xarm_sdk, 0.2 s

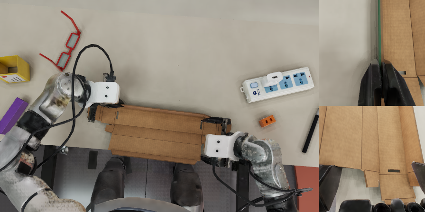R 222 -110 40, 15 71 -69, 97 2 23, 82. L 280 111 28, 1 -67 -74, -100 -2 0, 2. Camera 132 -12 852, 19 3 -98, 14 -99 0
right.set_servo_cartesian([222.3, -109.6, 39.8, 161.4, -43.0, 104.2])
right.set_gripper_position(850)
left.set_servo_cartesian([280.3, 111.4, 27.8, 179.6, -42.3, -88.7])
left.set_gripper_position(26)

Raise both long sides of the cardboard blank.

right.set_servo_cartesian([245.4, -105.1, 45.8, 160.2, -44.4, 105.2])
left.set_servo_cartesian([279.5, 111.8, 26.1, 179.2, -41.8, -88.2])
left.set_gripper_position(0)
